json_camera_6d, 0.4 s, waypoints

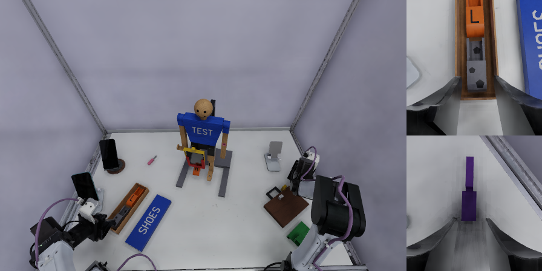R 466 196 925, 48 -14 87, 83 40 -39, 35. L -370 323 730, 37 -27 89, 91 30 -29, 38. Camera 836, 0 -69 -72
{"right": {"position": [0.466, 0.196, 0.925], "rotation": [0.294, -0.906, -0.305, 0.827, 0.401, -0.393], "gripper": 0.035}, "left": {"position": [-0.370, 0.323, 0.730], "rotation": [0.193, -0.914, -0.358, 0.908, 0.305, -0.288], "gripper": 0.038}}

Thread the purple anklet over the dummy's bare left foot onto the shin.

{"right": {"position": [0.473, 0.189, 0.936], "rotation": [0.287, -0.899, -0.331, 0.827, 0.407, -0.388], "gripper": 0.036}, "left": {"position": [-0.371, 0.318, 0.726], "rotation": [0.190, -0.918, -0.349, 0.909, 0.299, -0.291], "gripper": 0.037}}
